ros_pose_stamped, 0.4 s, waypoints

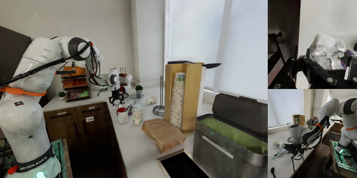R 552 320 89, 1 -1 -100, 98 -19 1, 70. Camera 138 -567 512, 55 79 -27, 81 -58 -6
pose: {position: {x: 0.5525, y: 0.3198, z: 0.0887}, orientation: {x: 0.771, y: 0.636, z: -0.002, w: 0.008}}
gripper: {position: 0.0703}

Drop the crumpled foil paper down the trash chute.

pose: {position: {x: 0.5526, y: 0.3071, z: 0.2500}, orientation: {x: 0.764, y: 0.645, z: -0.001, w: 0.000}}
gripper: {position: 0.0302}
